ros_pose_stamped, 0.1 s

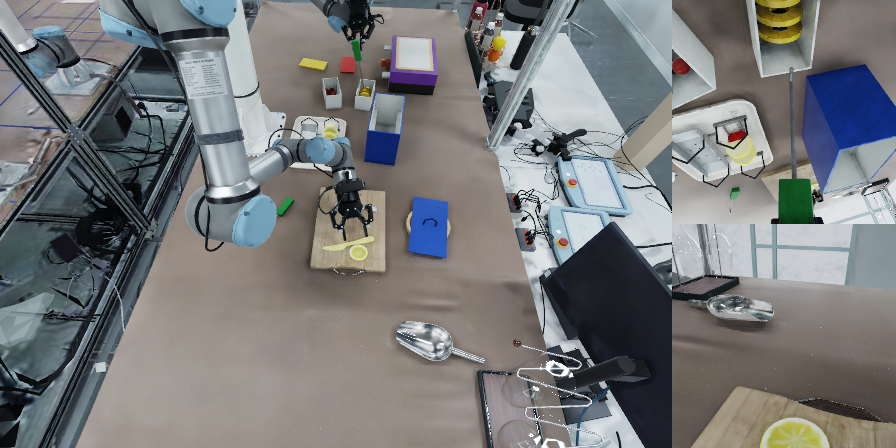R 447 -522 53, 24 -83 -50, -96 -28 0, 68. L 416 236 263, 3 -81 -59, 96 -14 24, 26. Camera 419 -1121 994, -3 57 -82, 100 7 1
right_pose: {position: {x: 0.4474, y: -0.5224, z: 0.0534}, orientation: {x: 0.693, y: -0.518, z: 0.401, w: 0.302}}
right_gripper: {position: 0.0680}
left_pose: {position: {x: 0.4158, y: 0.2363, z: 0.2632}, orientation: {x: 0.708, y: 0.541, z: -0.262, w: 0.371}}
left_gripper: {position: 0.0256}

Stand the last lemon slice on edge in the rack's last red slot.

right_pose: {position: {x: 0.4526, y: -0.5360, z: 0.0466}, orientation: {x: 0.692, y: -0.520, z: 0.401, w: 0.300}}
right_gripper: {position: 0.0675}
left_pose: {position: {x: 0.4158, y: 0.2363, z: 0.2632}, orientation: {x: 0.709, y: 0.540, z: -0.262, w: 0.371}}
left_gripper: {position: 0.0000}
